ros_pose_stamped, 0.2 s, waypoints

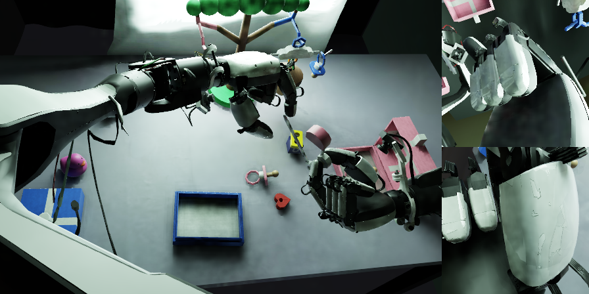R 321 -57 165, 75 63 21, 58 -78 25, 9, tips 16 89 75, 15 53 79, 21 74 13, 40 72 5, 56 71 -7. L 398 10 173, -63 -65 -43, 62 -75 22, 44, tips 24 -105 80, 27 -35 82, 20 -73 15, 36 -72 4, 53 -71 -8. Camera -5 209 702, 54 -14 -83, -9 -99 11
right_pose: {position: {x: 0.3213, y: -0.0568, z: 0.1648}, orientation: {x: -0.559, y: -0.290, z: -0.759, w: 0.166}}
right_gripper: {position: 0.0092}
right_thumb: {thumb_x: 0.0158, thumb_y: 0.0887, thumb_z: 0.0754}
right_index: {index_x: 0.0154, index_y: 0.0531, index_z: 0.0787}
right_middle: {middle_x: 0.0213, middle_y: 0.0744, middle_z: 0.0130}
right_ring: {ring_x: 0.0395, ring_y: 0.0720, ring_z: 0.0047}
right_little: {little_x: 0.0560, little_y: 0.0711, little_z: -0.0075}
left_pose: {position: {x: 0.3978, y: 0.0098, z: 0.1731}, orientation: {x: 0.813, y: 0.230, z: -0.463, w: 0.268}}
left_gripper: {position: 0.0441}
left_thumb: {thumb_x: 0.0245, thumb_y: -0.1048, thumb_z: 0.0799}
left_index: {index_x: 0.0267, index_y: -0.0349, index_z: 0.0821}
left_middle: {middle_x: 0.0199, middle_y: -0.0731, middle_z: 0.0152}
left_ring: {ring_x: 0.0360, ring_y: -0.0724, ring_z: 0.0039}
left_little: {little_x: 0.0526, little_y: -0.0710, little_z: -0.0075}

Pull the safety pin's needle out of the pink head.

right_pose: {position: {x: 0.3186, y: -0.0580, z: 0.1641}, orientation: {x: -0.561, y: -0.287, z: -0.758, w: 0.168}}
right_gripper: {position: 0.0000}
right_thumb: {thumb_x: 0.0158, thumb_y: 0.0888, thumb_z: 0.0754}
right_index: {index_x: 0.0154, index_y: 0.0529, index_z: 0.0787}
left_pose: {position: {x: 0.4063, y: 0.0130, z: 0.1732}, orientation: {x: 0.818, y: 0.303, z: -0.420, w: 0.250}}
left_gripper: {position: 0.0645}
left_thumb: {thumb_x: 0.0235, thumb_y: -0.1098, thumb_z: 0.0806}
left_index: {index_x: 0.0261, index_y: -0.0299, index_z: 0.0831}
